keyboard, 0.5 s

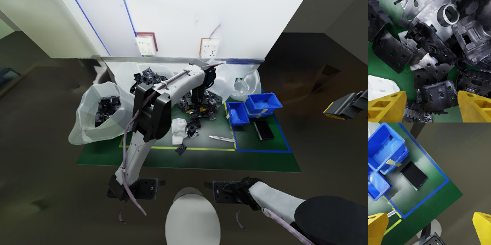R 438 235 122, 29 89 36, 75 2 -66, 94. L 59 477 341, -1 100 -1, 99 1 12, 57. Camera 536, -1 88 48, 100 1 0

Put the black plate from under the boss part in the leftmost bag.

L> a1 f30 s5 i11 q2 j1 z5
